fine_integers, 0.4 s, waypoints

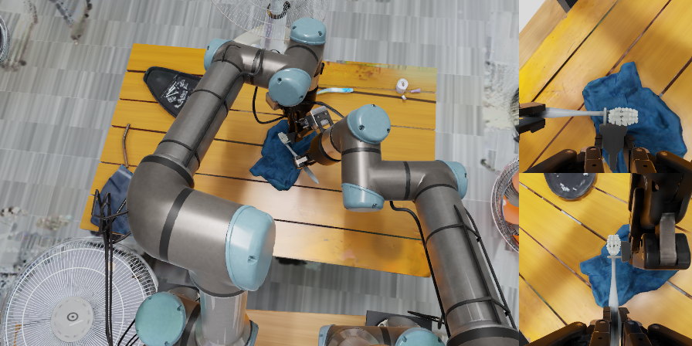R 411 5 148, 1 37 -93, 54 -78 -31, 11. L 497 35 118, -37 4 -93, 74 62 -27, 26. Camera 73 -2 1207, 27 10 -96, 13 -99 -7
41129,454,14806,-26633,-7770,-1623,1149,49651,3509,11755,-12247,-24903,1918,2570

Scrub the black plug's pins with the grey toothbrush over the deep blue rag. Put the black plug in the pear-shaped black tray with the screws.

39343,-1142,15581,-26645,-7770,-1639,0,49649,3467,11761,-12277,-24869,1831,41
